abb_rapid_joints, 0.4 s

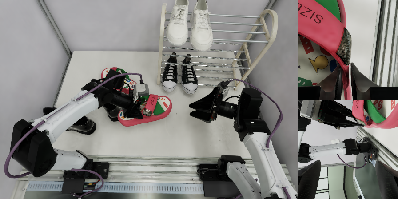R joints -4 48 34 -14 -66 57, 199 -151 256, 42 89 -19, 4 -23 -97, 73. L joints -31 81 61 -40 45 29, 209 61 175, -5 -80 -59, -94 -16 31, 8. Camera -119 15 861, 51 1 -86, 2 -100 -1
T_ROB_R: MoveAbsJ [-4.2,47.7,34.0,-13.8,-66.3,57.1], vmax, fine, tool0;
T_ROB_R: g_MoveTo 73.2;
T_ROB_L: MoveAbsJ [-30.7,80.7,60.6,-40.4,45.0,28.6], vmax, fine, tool0;
T_ROB_L: g_MoveTo 7.9;

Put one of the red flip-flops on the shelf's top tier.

T_ROB_R: MoveAbsJ [-2.6,58.2,27.1,-0.9,-68.8,56.1], vmax, fine, tool0;
T_ROB_R: g_MoveTo 71.9;
T_ROB_L: MoveAbsJ [-28.8,82.2,62.6,-51.5,58.0,49.4], vmax, fine, tool0;
T_ROB_L: g_MoveTo 0.0;
